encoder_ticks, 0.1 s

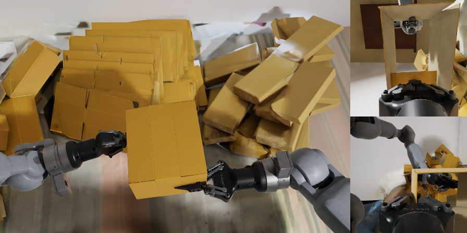R joints -20 43 -42 96 57 8 -63, 307 48 264, -33 94 -5, 94 33 -5, 3. L joints 146 13 -54 -107 33 -10 -55, 423 156 259, 52 -86 4, 2 -3 -100, 0. Camera 101 6 995, 46 11 -88, 23 -97 0
1821,2533,1570,3145,2701,2139,1332,3,3705,2199,1433,827,2419,1929,1428,0

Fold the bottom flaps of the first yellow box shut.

1821,2533,1570,3145,2701,2139,1332,0,3711,2207,1430,817,2414,1937,1430,0
